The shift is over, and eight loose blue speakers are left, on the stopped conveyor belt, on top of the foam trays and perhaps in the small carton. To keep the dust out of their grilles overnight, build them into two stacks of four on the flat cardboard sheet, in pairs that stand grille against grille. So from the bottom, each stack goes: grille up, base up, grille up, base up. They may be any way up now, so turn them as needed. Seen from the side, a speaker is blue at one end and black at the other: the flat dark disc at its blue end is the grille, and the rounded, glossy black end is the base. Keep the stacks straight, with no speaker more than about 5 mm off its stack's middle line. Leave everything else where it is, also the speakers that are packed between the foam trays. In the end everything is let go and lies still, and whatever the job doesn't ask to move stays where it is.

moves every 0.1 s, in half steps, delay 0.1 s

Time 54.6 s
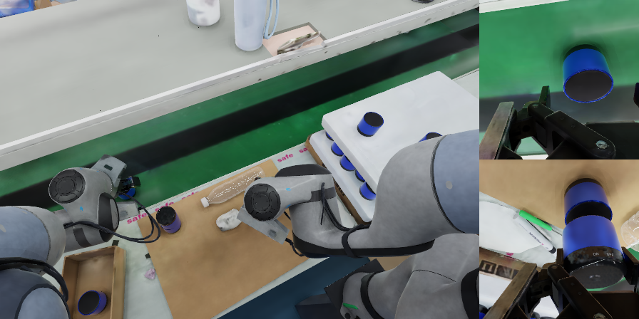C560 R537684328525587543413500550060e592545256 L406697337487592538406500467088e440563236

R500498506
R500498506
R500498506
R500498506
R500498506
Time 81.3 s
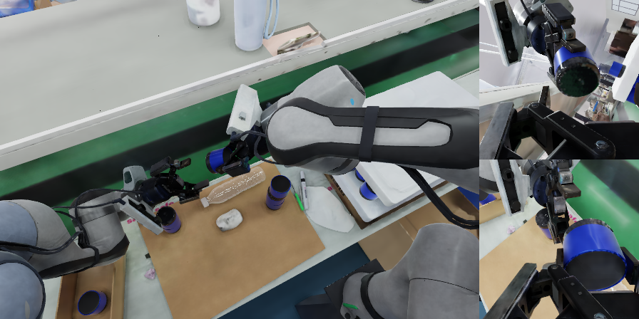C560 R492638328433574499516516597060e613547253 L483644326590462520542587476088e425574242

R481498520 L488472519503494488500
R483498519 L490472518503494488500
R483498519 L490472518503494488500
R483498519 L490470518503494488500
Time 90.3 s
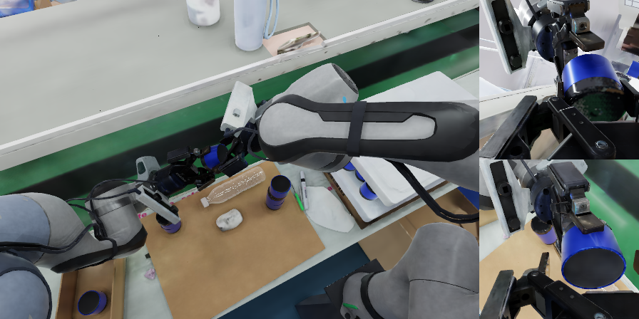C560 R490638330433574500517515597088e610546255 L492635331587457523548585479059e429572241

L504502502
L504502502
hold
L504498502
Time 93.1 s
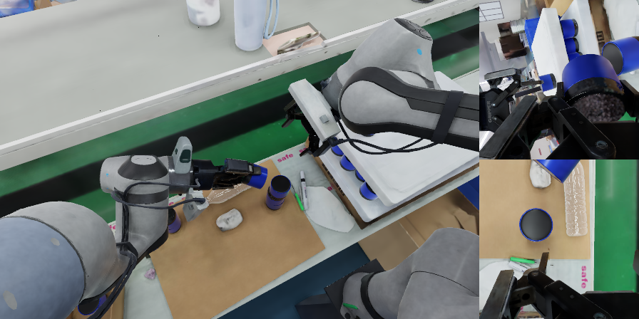C560 R541641344460592499453480586088e624550244 L518648323593535514464593509059e455551219

R599502532517468475500 L515500489511504546490
R584500526514474478500 L506498492508502538490
R592500529514474478500 L511492500509502541490
R602498531517468475500 L513490505511504546490
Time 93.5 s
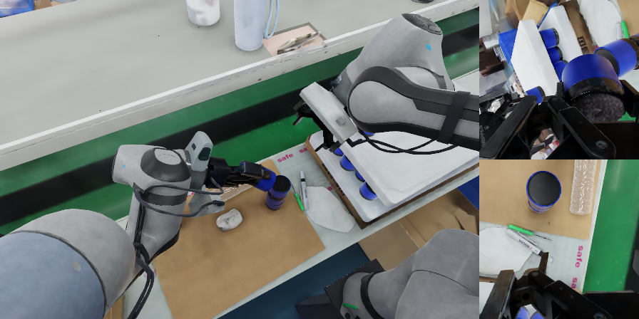C560 R550642348468595502441478577088e624550242 L522650322586550513448584517059e459550215

R587498525514476478500 L507488509509500536490
R594496528514472476500 L514482514510502539490
R603498530515468474500 L513484516513504542490
R588498523512476477500 L504484517510502534490
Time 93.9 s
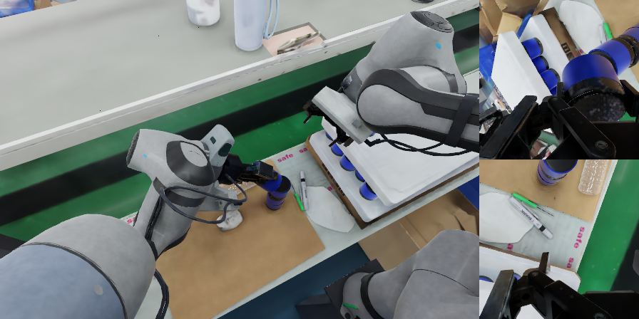C560 R559642351475596507429477566088e625551241 L525651322575565511435571525059e462549213

R595498526512474477500 L509480519513502536490
R605498528513470473500 L509480521515504541490
R619498532517464470500 L512480522518504546490
R624496534519462469500 L521476522521506550490
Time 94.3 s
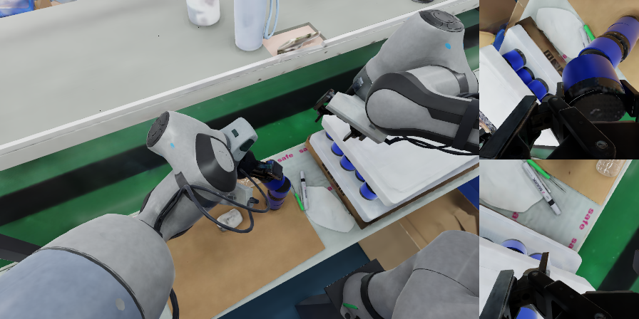C560 R570643355482598511418479553088e626551240 L528651324561578511424555533059e464549213

R598494525514472476500 L516476520517502533490
R596494525516472476500 L516478518517502533490
R601496527517468475500 L511482520520502536490
R584498522514476478500 L505484519516500528490
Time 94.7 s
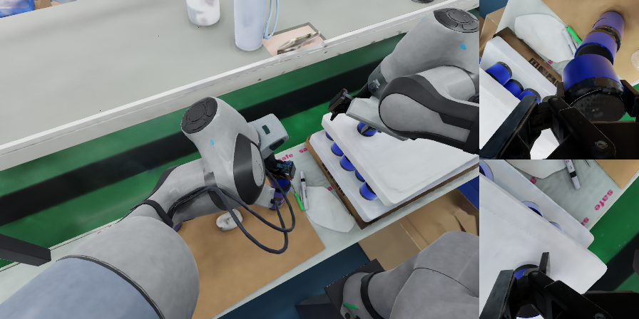C560 R582643359490598517409484537088e627552238 L531650325545588514416536542059e466549212

R589500520513476479500e497504477 L515484517517500527490
R587500519514474478500 L515490517516500528490
R589500520514474478500 L514492519516500528490
R583500515513478479500 L518504518515500521490
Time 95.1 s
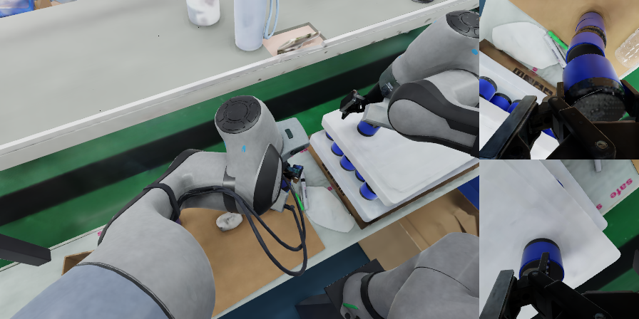C560 R591643362494597522404489524088e628553236 L533651325529594519413517547059e467549212

R573500511511482483500 L516512520512498514490
R563500509509486484500 L511520520510498508490
R558500507508488486500 L509520521508498506490
R554498505506490485500 L507516520508496506490
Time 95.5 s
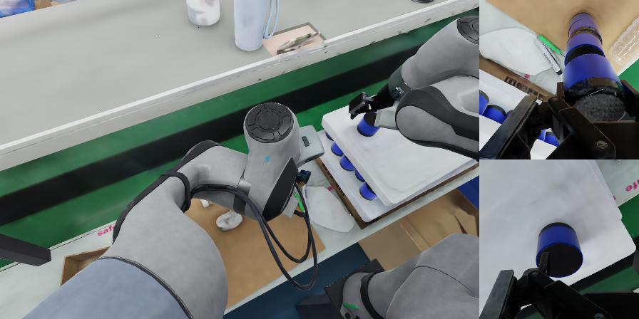C560 R597643364497596527401493515088e628553234 L534654325521595522414507550059e468550214

R552498504506490485500 L508512518508496506490
R550498504505490487500 L506508516508496506490
R550498504505492487500 L506506516509496504490
R549498503505492487500 L504502517509496504490
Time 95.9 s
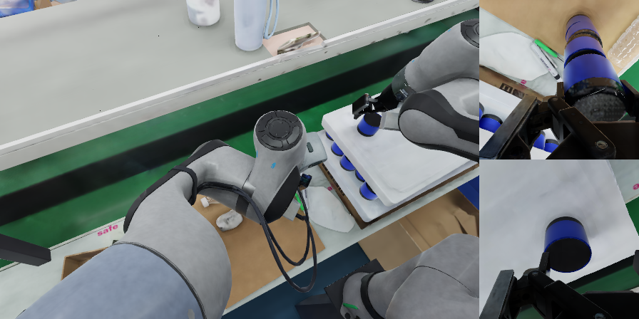C560 R600643365498596529401495510088e628554234 L535658325517596523414503551059e468551216

R545498501505496489500 L501498518508494501490
R539498499502496490500 L502494516507494499490
R538496498502498490500 L499490517507494499490
R535496499502498490500 L499488517507494499490
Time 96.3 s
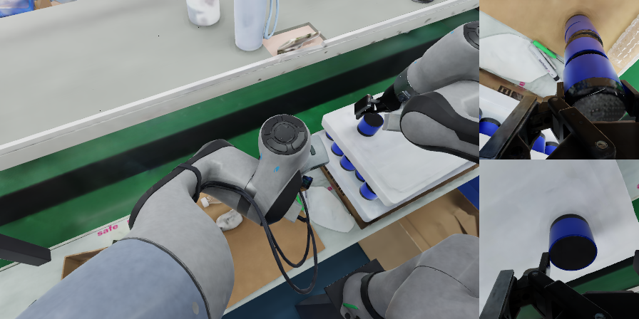C560 R601644366499595530400496508088e629554233 L536659325516596524414501551059e468551218

R535496499502498490500 L500488515507494499490
R535496499502498490500 L500488515505494498490
R535496499501500492500 L500488515505494498490
R535496499501500492500 L500490515505494498490
R535496499501500492500 L500488515505494498490
R535496499501500492500 L500488515505494498490
R535496499501500492500 L500488515505494498490
R531496498501500492500 L500488515505494498490
R520496498500498494500 L500488515505494498490
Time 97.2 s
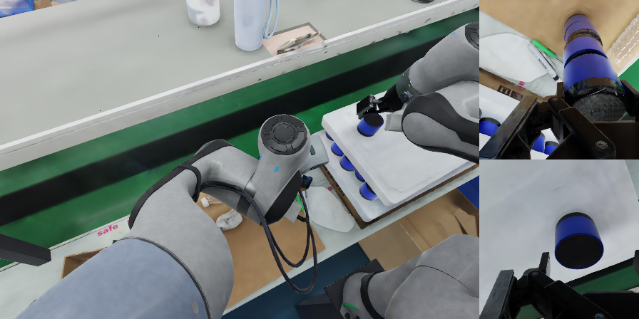C560 R604643366500595531400498508088e629554233 L536659326516596525414501551059e468551218

R510498496 L501490513504494500490
R504500495 L501492509
R503500497 L502494505
R503502497 L501496503
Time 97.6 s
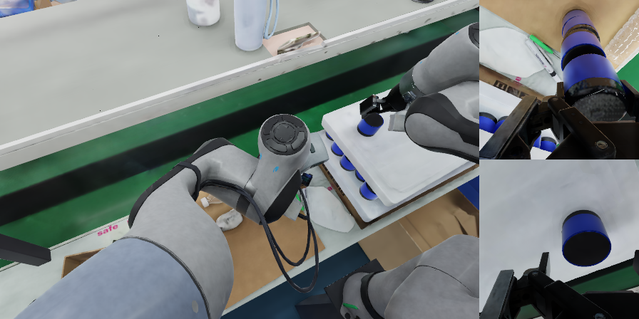C560 R605643366501595532400499507088e628554232 L536658327516595527413501549059e468551218

R503502497
R503502497
R503502497
R503502497
R502502496
R502500496
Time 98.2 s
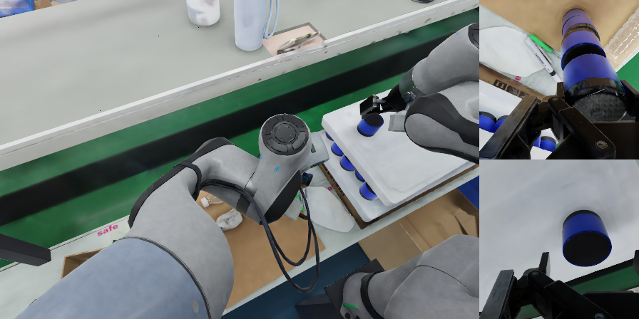C560 R605643366502595532400499507088e628554232 L536658327516595527413500549059e468551218

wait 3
R501506498 L500502500
R499510502 L501506498
R499512502 L501506498
R500516506 L501510498
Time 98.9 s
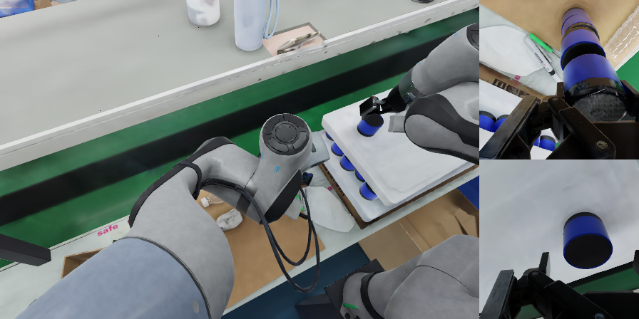C560 R605644366502595531400500507088e629554232 L536658327515595527413500549059e468551218

R499518508 L501512498
R500518511 L501512498
R498520514 L503514499
R498524516 L503516499
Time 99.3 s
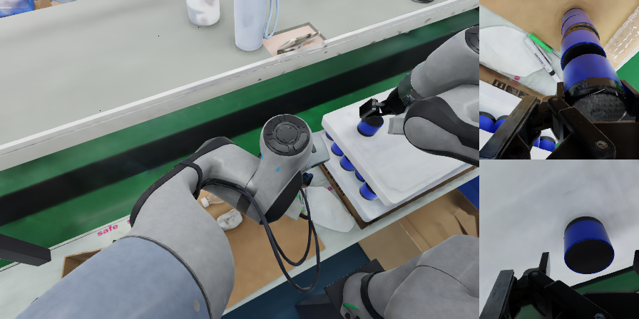C560 R606645365502595530400500507088e629554232 L536658327515595527413500549059e468551218

R497522518 L503514499
R498524521 L501516498
R497526523 L501516498
R499526523 L501514498
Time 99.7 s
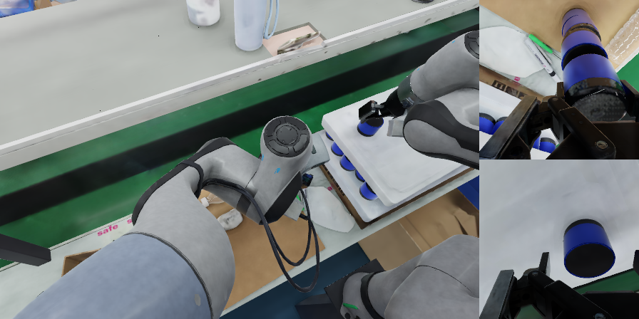C560 R606647365501595531400499507088e629554233 L536659328515595527413500549059e468551219

R499528523 L502514496
R498530525 L502516496
R497528523 L500514496
R496528524 L500514496
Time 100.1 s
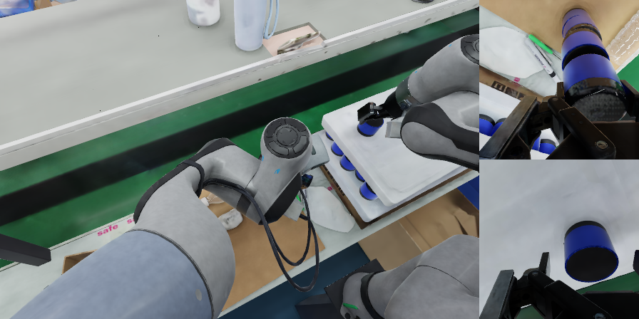C560 R606649366501595531400499507088e628554234 L536660328515595527413500549059e468552220

R496528524 L500516496
R496526524 L498514495
R496528524 L498516495
R496528524 L498516495
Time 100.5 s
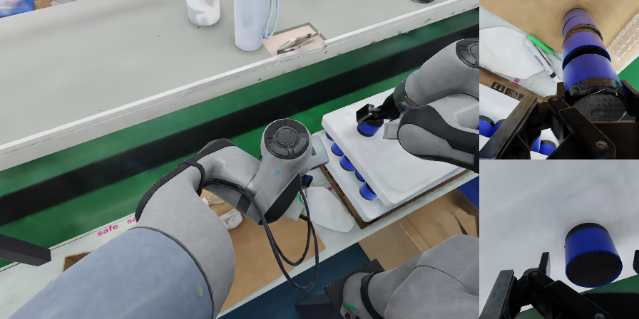C560 R606651366501595531400499507088e627553236 L537661328515595527413500549059e468552220

R496526524 L498516495
R497522523 L498514495
R496516520 L499512493
R496514520 L499510493
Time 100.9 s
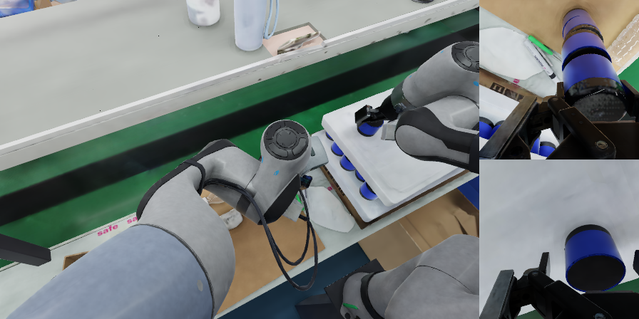C560 R606653367501595531400499507088e626552237 L537662328515595527413500549059e468552221

R496512520 L499508493
R496512520 L496508494
R496512520 L496508494
R497512518 L496508494
R498510516 L496506494
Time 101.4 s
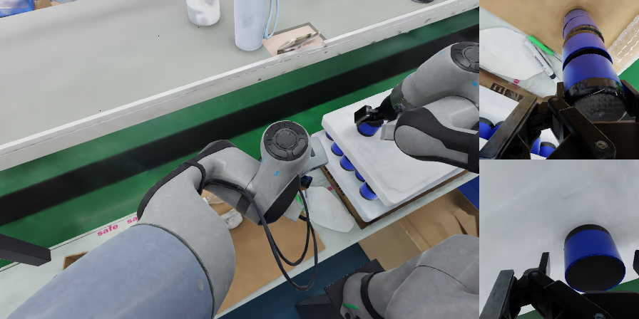C560 R606654367501595531400499507088e626552238 L537663328515595527413500549059e468552221

R501506513 L498506495
R502502512 L498504495
R504498512 L497504497
R504496512 L497502497
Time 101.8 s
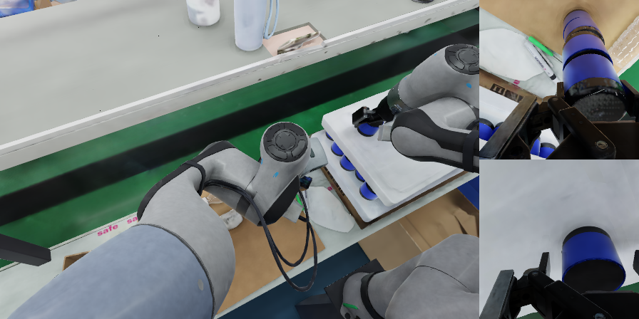C560 R605655368502595531400500506088e625551240 L537663328515595527413500549059e468552221

R504496512 L497502497
R504496512 L497502497
R502496512 L497502497
R502498510 L497502497
R501500507 L497502497
R500500504 L497502497
R500500504
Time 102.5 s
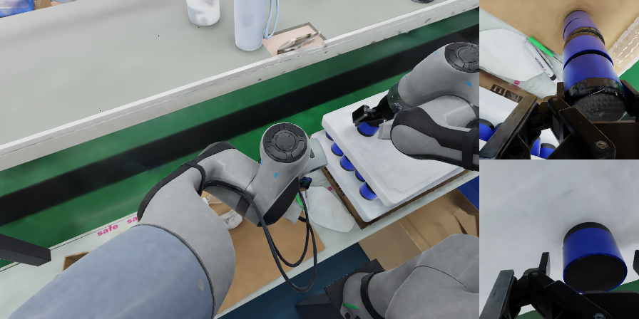C560 R605655369502595531400500506088e625551241 L536663327515595527413500549059e468552221

R500500504
R500500504
hold
hold
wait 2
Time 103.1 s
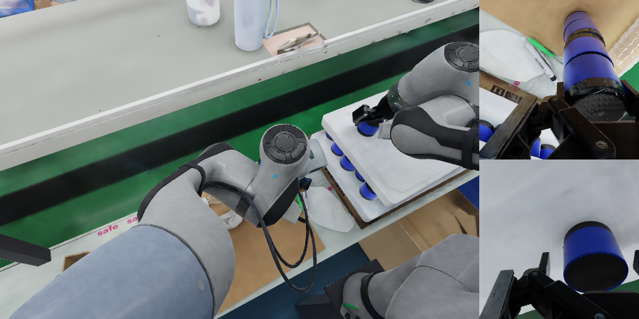C560 R606655369502595531400500506088e625551241 L536664327516595527413500549059e468552221

hold
hold
hold
hold
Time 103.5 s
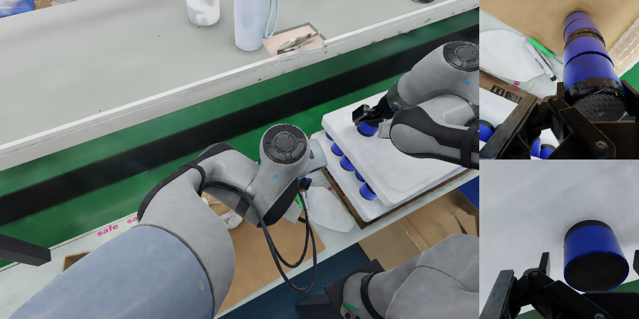C560 R606655370503595531400501507088e624551241 L536664327516595527413500549059e468552221

hold
hold
hold
hold
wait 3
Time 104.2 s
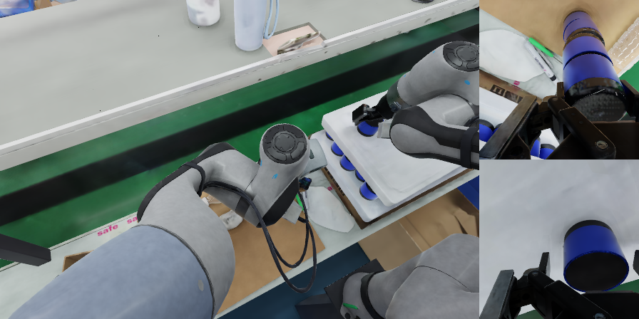C560 R606655370503595531400500507088e624551241 L536664327516595527413500549059e468552221

hold
hold
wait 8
R498500499500500500460 L500500500500500500529
R498500499500500500460 L500500500500500500529
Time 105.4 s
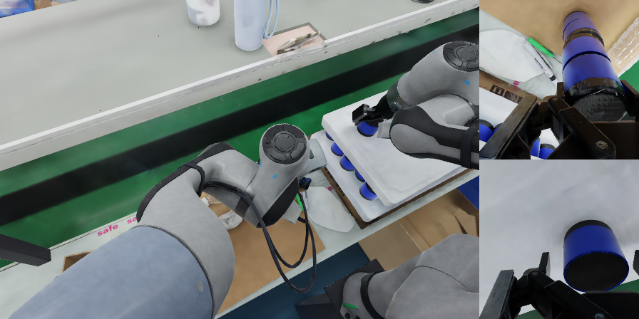C560 R606655370503595531400500507088e624551241 L536664327515595527413500549059e468552221

R498500499500500500460 L501500498500500500529
R498500499500500500460 L501500498500500500522
R499500497500500500460 L501502498500500500508
R499500497500500500460
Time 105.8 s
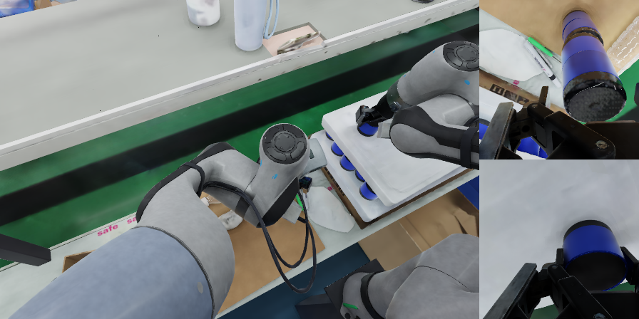C560 R606655370503595531400500507060e624551241 L536663327515595528413500549088e468552220

R499500497500500500460 L501504498
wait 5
R488486493 L497482497
R474470489500496500490 L492464492498498499500
R449466483498490499490 L472452478496490498500
R428464476498486499490 L452446465494482498500
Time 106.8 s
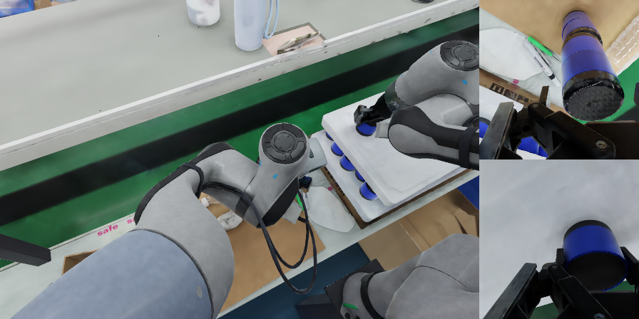C560 R603654369503595531400501506060e624551241 L536662327515595528412501547088e468551219

R423466477498486499490 L443450459496482498500
R418474474498484499490 L431466452496480500500
R414482473498484499490 L427482446494476500500
R410488471498482499490 L423492444492474499500
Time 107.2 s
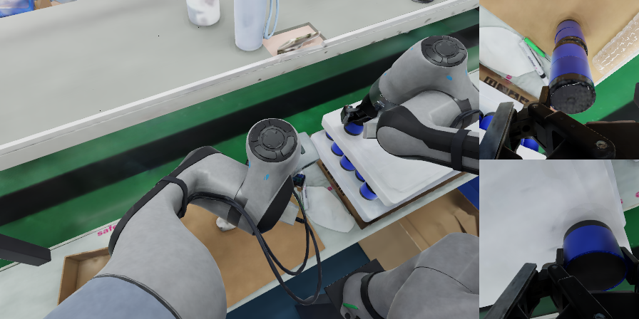C560 R591651368502595531400503498060e624551241 L528655323514595527407503537088e468548209

R435490475498486499490 L441496458494480498500
R433494472498486499490 L440500462494476498500
R431496473498486499490 L438502461493474495500
R418498473496484498490 L431504458493470495500
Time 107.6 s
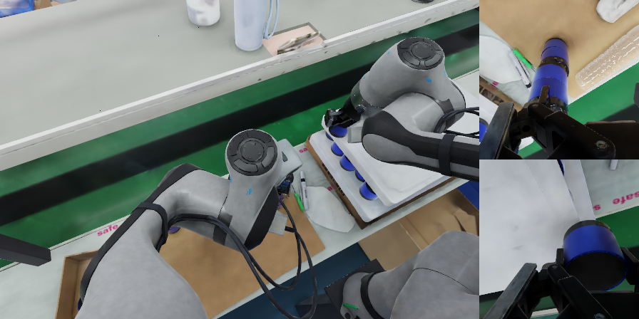C560 R579650365501595531401504490060e624550242 L518656316511596526404504526088e468547200

R436498478496488498490 L445500466495476496500
R436500478496486498490 L443500465494476498500
R432502481497486497490 L442500463495472496500
R420506478497484497490 L434504460493470495500
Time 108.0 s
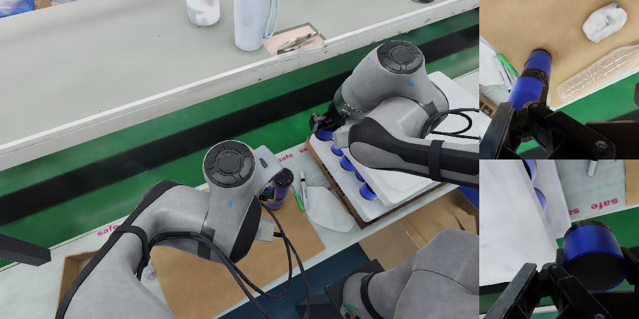C560 R568650362498595531402504482060e623550244 L508658312509597525401505513088e468546194

R437506485497486497490 L448500468495476496500
R434508486498486495490 L445500466495476496500
R429508488498486495490 L441500465495472496500
R417506487498484495490 L432504461493470495500
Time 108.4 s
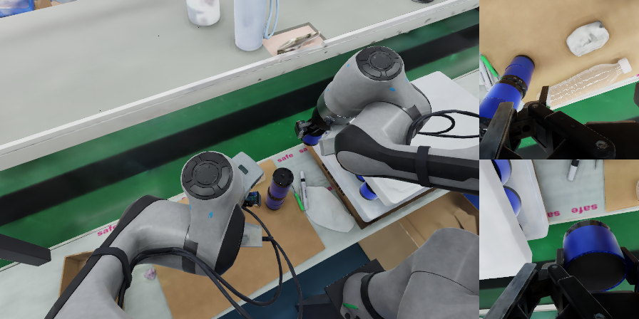C560 R557650358497595530403505474060e622549246 L499660307506597523400507500088e468546189

R433504494499488497490 L448500470495476496500
R430504497499486497490 L446500469495476496500
R425504497499486497490 L445502466495474496500
R414504494500482496490e447486530 L435504462493470495500
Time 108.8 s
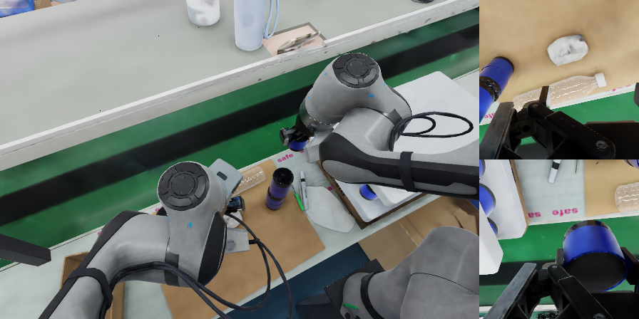C560 R546652354495596528406505467060e619548249 L489662303504598521401507487088e469546185

R431502499502486496490e451488523 L449500470495476496500
R429504499502484496490 L448500470495476496500
R426506495500482496490 L446502469495474496500
R415506491499480497490 L437506463496470494500
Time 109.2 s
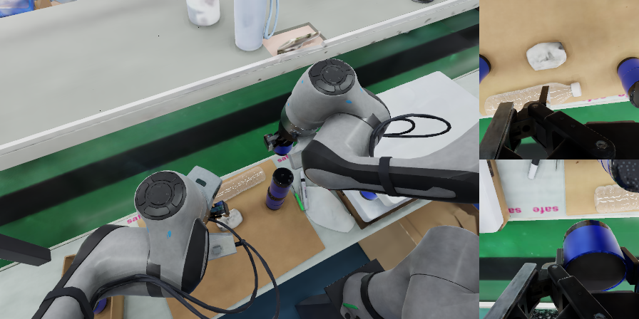C560 R535652351494596528408506461060e614547252 L479664298502598519404507474088e469546182

R432504496499482497490 L451502471496478494500
R429504494499480497490 L449502470496476494500
R425506493501480498490 L446502469495474496500
R415506486501478498490 L438504466495470496500
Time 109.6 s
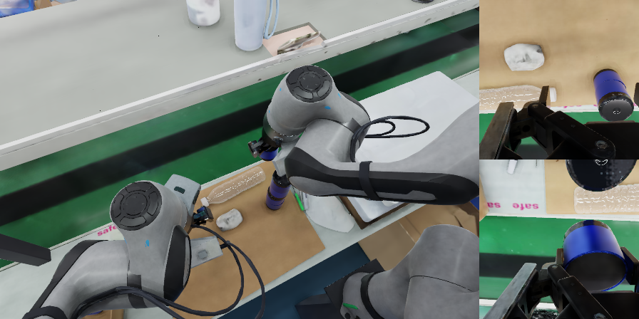C560 R524653347492596527412506453060e610546255 L470667293501599516408507461088e469546179

R432506491502482496490 L452500474497478497500
R428508490500480496490 L451502473498476495500
R425508488499480497490 L447504471496474494500
R414508484501476498490 L438506466496470494500
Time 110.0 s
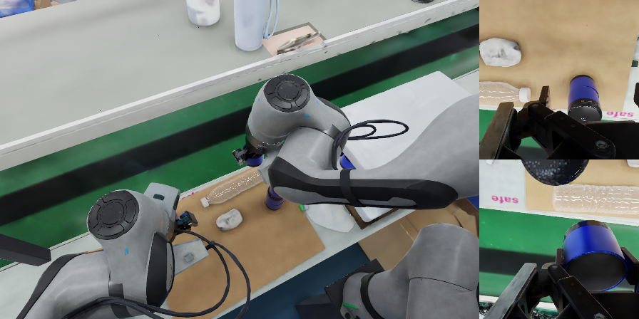C560 R514654343490596527416506446060e605546257 L460670289500599514414507449088e470547178

R432508491501482498490 L452502474497478497500
R429510488501480498490 L451502473497478497500
R426510486501478498490 L449504472497474497500
R415510480500476500490 L438506468495470496500
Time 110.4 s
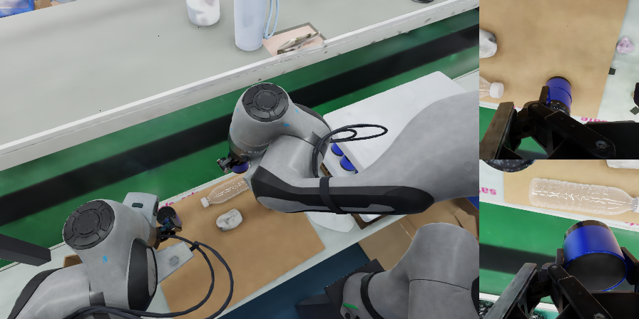C560 R503655338488596526421506439060e599545259 L451673284499599512422506438088e470547177

R432508487500482500490 L451502473497478497500
R430508486500480500490 L449502472497478497500
R425510482500478500490 L445504471497476497500
R417510476500476500490 L435508464496472498500
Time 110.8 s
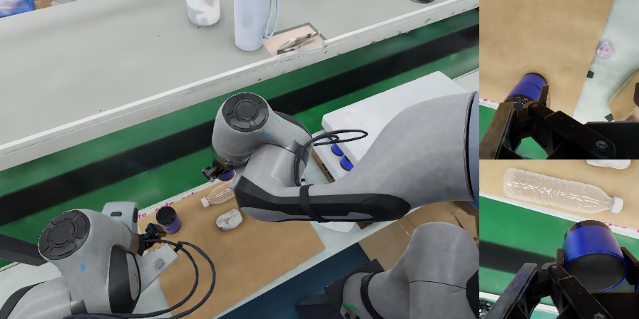C560 R493657333485596524427505432060e594546261 L442675279500600509431506428088e471547178

R433508485501480498490 L448504474496478498500
R429508483500480500490 L445504471496478498500
R423508481500478500490 L441506469496476500500
R416508474499474502490 L432510465496472500500
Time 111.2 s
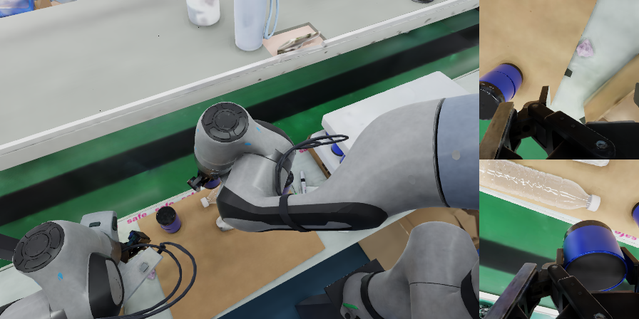C560 R483658327482596522433504425060e588546261 L434678274500600507441506419088e471547179

R432508482502480501490 L446508473496480500500
R430508482502480501490 L444510473496478500500
R427510478501478503490 L441514471496476500500
R416508472499474502490 L429518466496472498500
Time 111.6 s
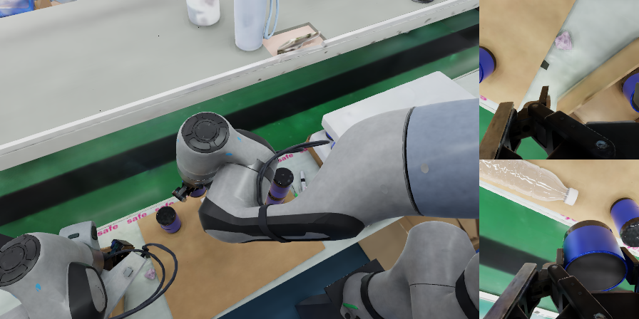C560 R473659321479596519441503419060e582547262 L425680268500600505452504412088e471547179

R432508482499478502490 L445516477496480498500
R428512481499478502490 L441522475496480498500
R424516479501476503490 L439528475496476498500
R421520476501476503490 L433532472496474498500
